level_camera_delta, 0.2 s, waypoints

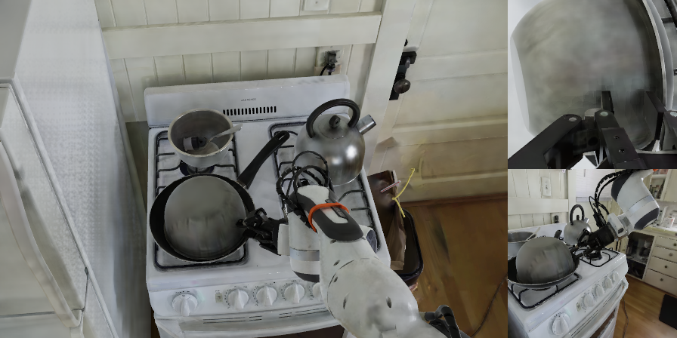R -23 1123 711, -74 50 45, 43 86 -26, 30. Camera 1220, 0 78 62, 100 0 0

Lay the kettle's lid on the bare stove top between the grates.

R506495497500500500501
